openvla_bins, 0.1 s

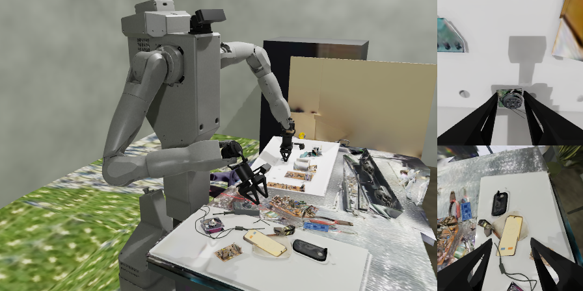R 161 200 1451, 54 84 -8, -56 28 -78, 69. L 405 78 2312, 1 94 35, -32 34 -89, 46. Base. Head 0 68. Camera 888, 0 -94 -34

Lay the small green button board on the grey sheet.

128 128 128 128 128 128 196 128 128 128 128 128 128 2 128 128 128 128 128
